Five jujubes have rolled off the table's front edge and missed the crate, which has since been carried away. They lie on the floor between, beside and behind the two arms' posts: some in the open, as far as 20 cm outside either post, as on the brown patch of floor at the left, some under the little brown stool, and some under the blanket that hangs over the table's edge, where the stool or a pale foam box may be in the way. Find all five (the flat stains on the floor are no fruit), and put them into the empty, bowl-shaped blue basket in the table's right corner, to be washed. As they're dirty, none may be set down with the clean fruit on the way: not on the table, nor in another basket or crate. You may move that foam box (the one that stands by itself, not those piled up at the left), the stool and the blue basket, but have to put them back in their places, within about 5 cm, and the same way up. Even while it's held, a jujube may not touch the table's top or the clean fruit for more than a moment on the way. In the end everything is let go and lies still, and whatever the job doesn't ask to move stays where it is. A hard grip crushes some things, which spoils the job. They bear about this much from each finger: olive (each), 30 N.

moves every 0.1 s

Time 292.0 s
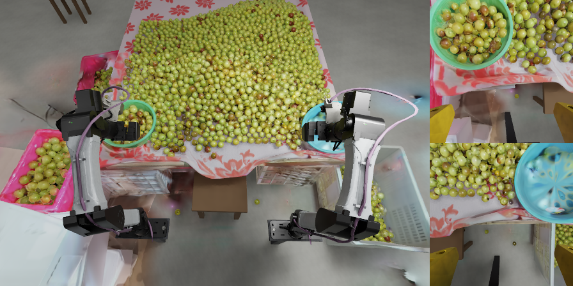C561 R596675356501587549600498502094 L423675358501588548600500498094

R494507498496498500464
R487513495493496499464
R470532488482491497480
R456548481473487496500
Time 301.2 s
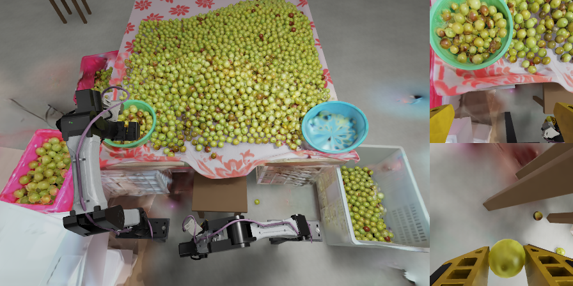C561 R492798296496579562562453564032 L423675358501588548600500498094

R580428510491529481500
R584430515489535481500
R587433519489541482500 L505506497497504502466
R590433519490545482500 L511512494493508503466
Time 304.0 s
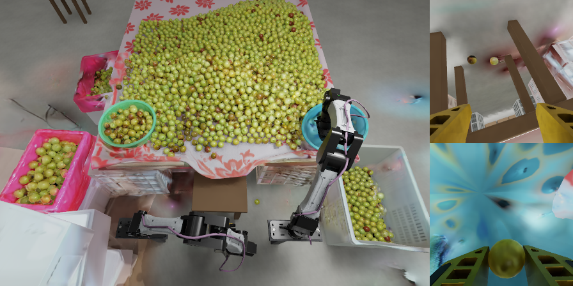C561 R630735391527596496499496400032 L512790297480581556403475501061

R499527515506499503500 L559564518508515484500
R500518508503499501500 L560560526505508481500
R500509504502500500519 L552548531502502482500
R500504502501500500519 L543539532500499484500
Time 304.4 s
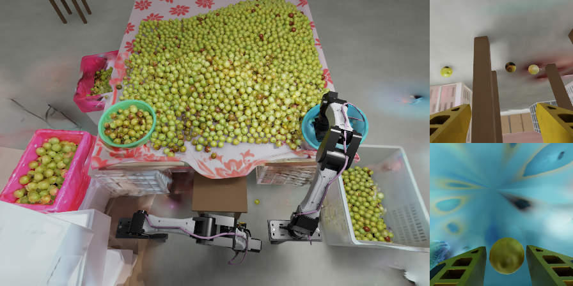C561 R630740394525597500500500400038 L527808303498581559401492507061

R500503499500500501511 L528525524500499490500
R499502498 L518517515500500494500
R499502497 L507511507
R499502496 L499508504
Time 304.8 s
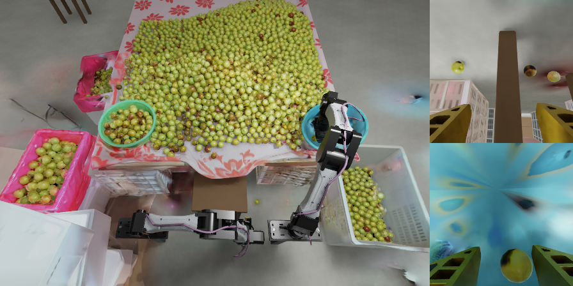C561 R630740395525597501500501400050 L536813309507581558400505505061

R500502496 L494507502501501503500
R500501496 L492507501501501504500
R500500497 L491507501501501504500
R500500497 L490507502501500505500
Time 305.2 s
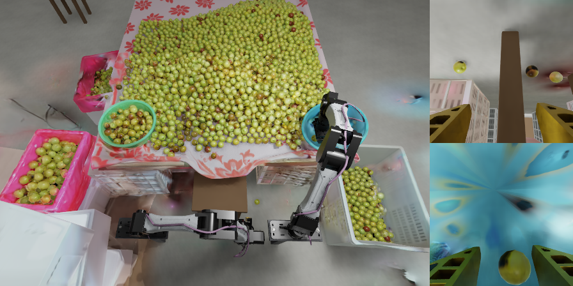C561 R630741394524597501500501400050 L536814309508581558400506505061

L491507502501500504500
L493504501501500503500
L496501501
L499498501
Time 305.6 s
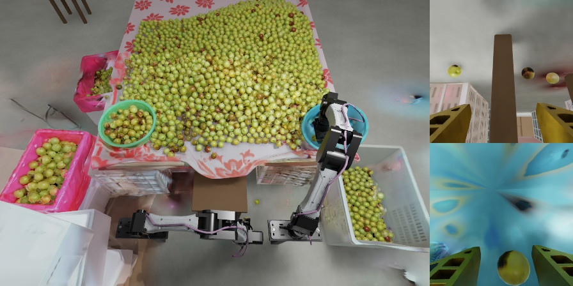C561 R630741394524597500500500400050 L535815309506581558400503505061

hold
hold
hold
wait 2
R499490499500500500508 L501505504
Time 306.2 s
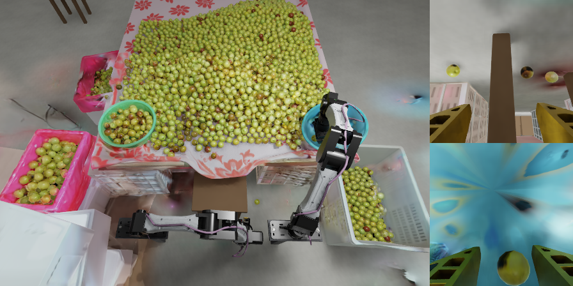C561 R630741394524597500500500400051 L534815310505581559400502505061

R499481498500500500508 L502511508
R497459490500498501505 L503522516
R496437483501497502500 L503532524
R490428463503494505500 L501533525
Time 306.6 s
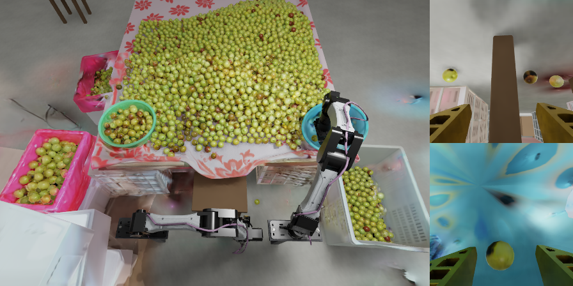C561 R629735390521598497502496400057 L535821314504581559400502505061

R484426444504492508500 L501528522
R478447424503490511500 L504518513
R474471414501490514500 L508510507
R473502414500491517500 L508505504500501497493
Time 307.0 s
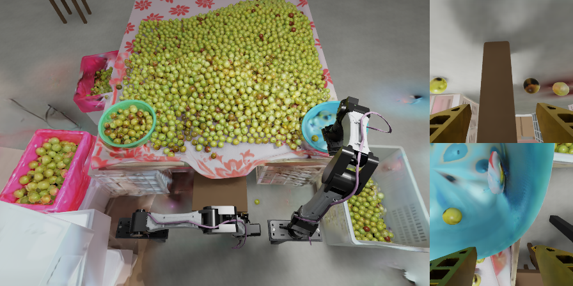C561 R624720365511599499508498400057 L534827318504581559400501506060

R474518420502492518500 L505504503500500498493
R477535431503491517500 L503504503499500498486
R480545442506490515500 L502504503499500498486
R483558458508487513500 L501503503499499499486
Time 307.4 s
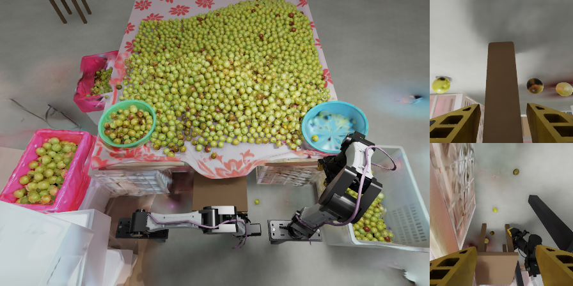C561 R617730338492599494511495401057 L535827318505581559400501506043

R486567469509484511500 L500503503499499499486
R489574483512480507500 L500503503499499499486
R492579491514477504500 L500503502499499499486
R496585497515475500500 L499502497499500500486
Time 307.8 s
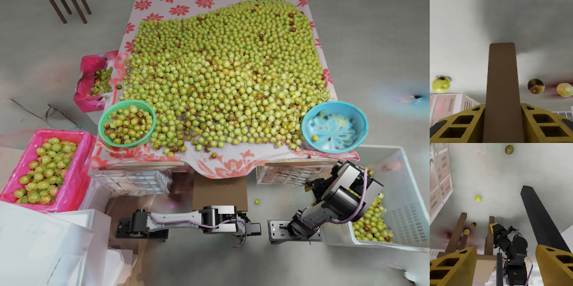C561 R609754323477597492525498403057 L535827318505580559400502506029

R502587501515474496500 L499502494499500500493
R510587506514475490500 L499501483499500500493
R518587509513477486500 L498501473499500500493
R526584510510481482500 L495501460
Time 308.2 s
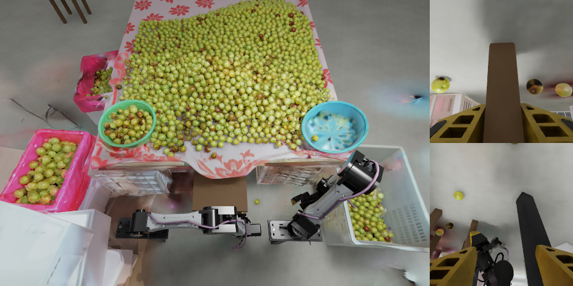C561 R602782314473596489545503411057 L535827318505580559400502505028

R532583510508485479500 L494501448
R541583513508492476500 L492501441
R548585516509497475500 L488501441
R550574519511503477500 L483501444498497500490
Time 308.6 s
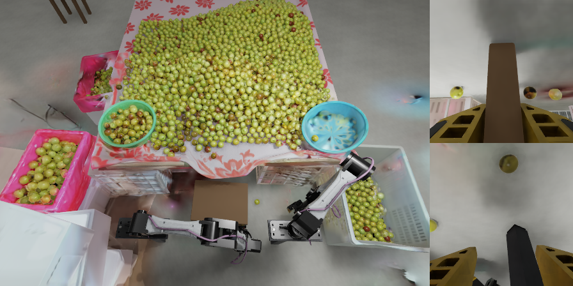C561 R607813312488599489554497416057 L534827302507580560400501509028

R549562518512507479500 L479501447498496500490
R539540515511507484500 L475501450498496500490
R529526513509505488500 L471501451498496500490
R518512510506502492500 L468501453498495500490
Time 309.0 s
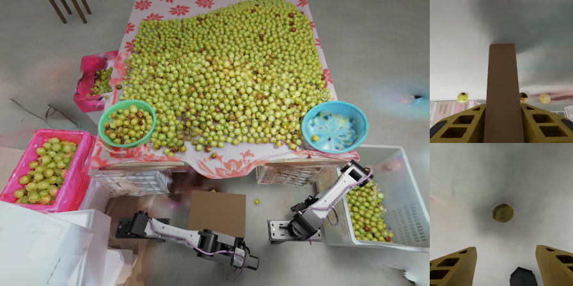C561 R616826315500600498547498412057 L530827287507580559401502510028

R512506507503501495500 L464501455499495500490
R507503505502500497500 L461501458498494500490
R504503503 L460502460498494501490
R503503501 L463502467498494500490
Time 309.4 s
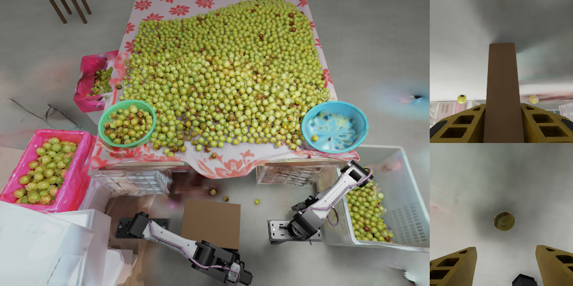C561 R618827316502600499547499412057 L522827276508579561401501511028

R503503501 L467502471497494501490
R502502501 L473502479497494501490
L478502484496494501490
L482502488497494501490
